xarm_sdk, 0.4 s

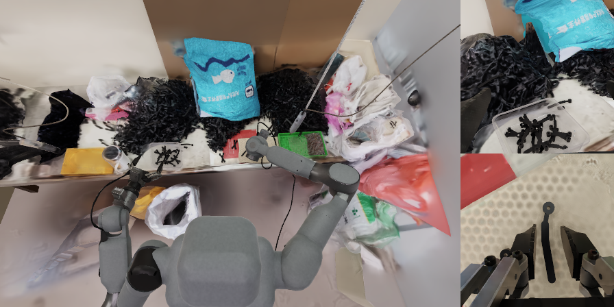R 584 -169 34, 39 -16 -91, -39 -92 0, 26. L 415 330 236, 93 -24 -27, -26 -97 -1, 100. Camera 34 -12 1203, 40 0 -92, 4 -100 2
right.set_servo_cartesian([583.7, -168.9, 33.7, -179.9, -24.7, -23.2])
right.set_gripper_position(223)
left.set_servo_cartesian([415.3, 330.0, 235.7, -176.9, -74.2, -18.0])
left.set_gripper_position(850)

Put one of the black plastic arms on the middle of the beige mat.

right.set_servo_cartesian([578.6, -173.5, 68.9, -179.4, -25.6, -21.2])
right.set_gripper_position(233)
left.set_servo_cartesian([428.7, 289.4, 222.1, -175.3, -69.9, -22.0])
left.set_gripper_position(774)
